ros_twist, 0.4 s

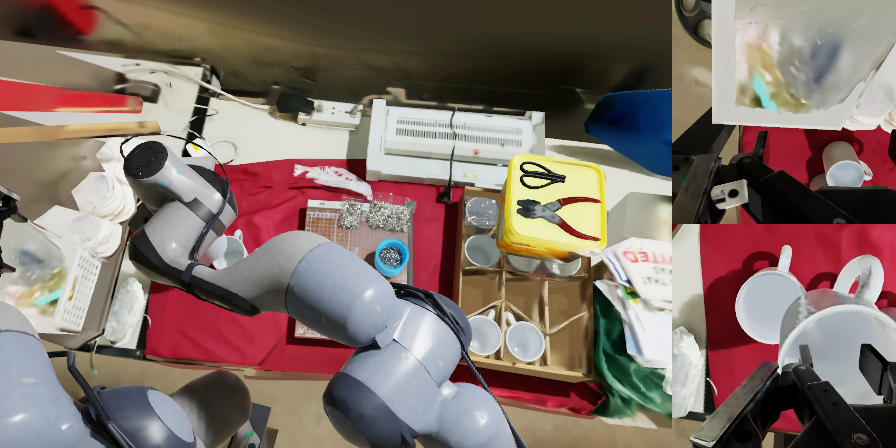R 363 373 187, 1 0 -100, 32 -95 0, 43. L 219 622 350, 0 0 -100, 97 25 0, 88. Camera 70 6 1212, 35 9 -93, 25 -97 0

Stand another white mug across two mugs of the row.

right_twist: {linear: {x: 0.000, y: 0.000, z: -0.010}, angular: {x: 0.00, y: 0.00, z: 0.01}}
right_gripper: {position: 0.064}
left_twist: {linear: {x: 0.000, y: 0.000, z: 0.000}, angular: {x: 0.00, y: 0.00, z: 0.00}}
left_gripper: {position: 0.088}
